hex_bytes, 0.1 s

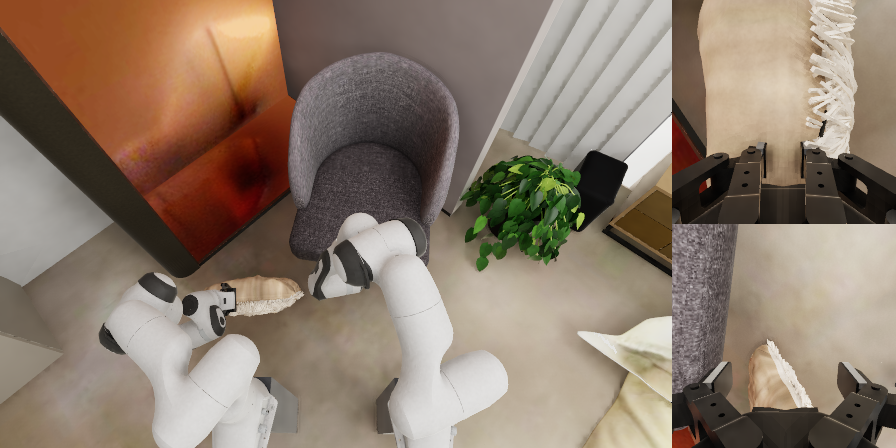R -28 1421 555, -10 99 10, 6 10 -99, 85. L -466 1569 511, 17 91 37, 5 37 -93, 22. Camera 1961, -2 88 48, 100 2 0

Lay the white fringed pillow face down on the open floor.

800800800800800800000800800800800800800FFF
